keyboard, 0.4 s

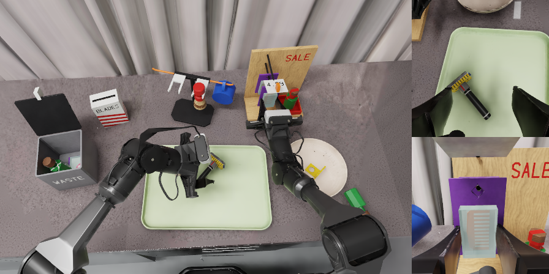R 174 707 479, -10 0 100, 100 0 10, 38. L -16 703 270, 55 81 19, 13 14 -98, 69. Camera 848, -2 89 46, 100 2 0

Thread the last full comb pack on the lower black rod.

R> r1 w5 x10
